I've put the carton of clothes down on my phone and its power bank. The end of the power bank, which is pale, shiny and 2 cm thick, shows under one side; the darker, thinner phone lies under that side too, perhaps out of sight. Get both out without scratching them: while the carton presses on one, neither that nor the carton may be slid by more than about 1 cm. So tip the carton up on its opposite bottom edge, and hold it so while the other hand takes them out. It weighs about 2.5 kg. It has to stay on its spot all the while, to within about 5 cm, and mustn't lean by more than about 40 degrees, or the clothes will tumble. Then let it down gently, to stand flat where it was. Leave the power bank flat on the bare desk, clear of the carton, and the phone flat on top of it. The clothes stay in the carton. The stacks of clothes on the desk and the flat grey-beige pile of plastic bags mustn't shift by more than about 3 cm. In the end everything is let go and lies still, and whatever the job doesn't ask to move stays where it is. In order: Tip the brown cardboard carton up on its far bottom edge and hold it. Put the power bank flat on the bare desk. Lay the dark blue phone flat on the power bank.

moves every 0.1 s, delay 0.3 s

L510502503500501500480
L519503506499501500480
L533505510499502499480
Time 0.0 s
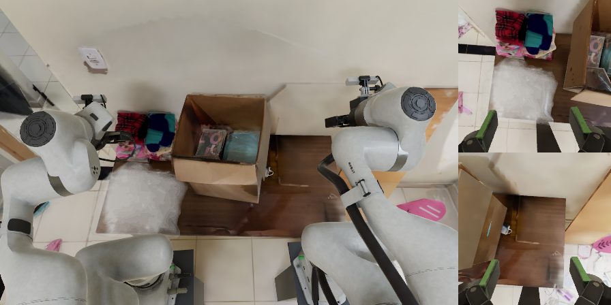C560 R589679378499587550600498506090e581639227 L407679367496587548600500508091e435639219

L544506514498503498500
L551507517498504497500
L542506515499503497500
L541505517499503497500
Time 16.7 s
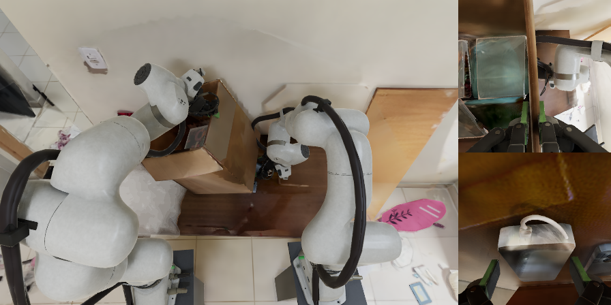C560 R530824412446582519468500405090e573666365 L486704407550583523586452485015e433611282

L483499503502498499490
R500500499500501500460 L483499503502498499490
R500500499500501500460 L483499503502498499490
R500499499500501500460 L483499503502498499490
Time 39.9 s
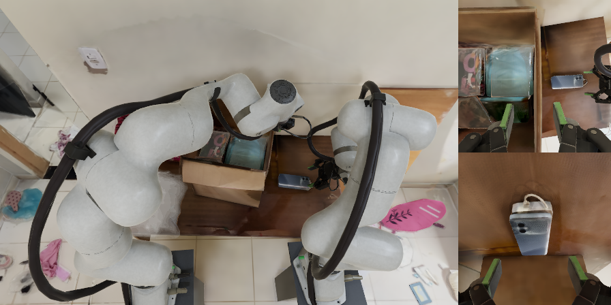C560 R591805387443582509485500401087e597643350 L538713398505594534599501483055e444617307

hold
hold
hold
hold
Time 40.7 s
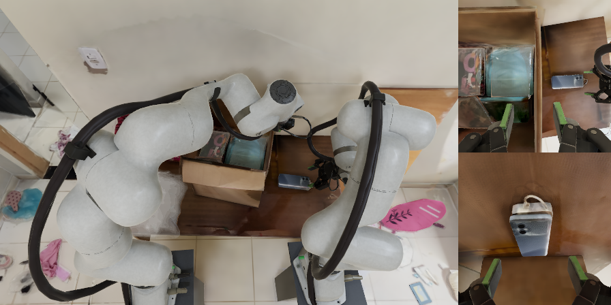C560 R591805387443582509485500401087e597643351 L538713398505594533599501483055e444617307

hold
hold
hold
hold
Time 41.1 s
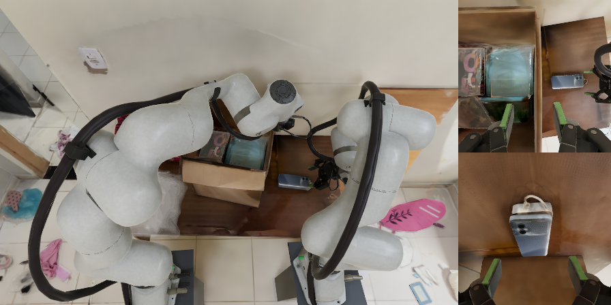C560 R591805387443582509484500401087e597643351 L538713398505594533599501483055e444617307

done
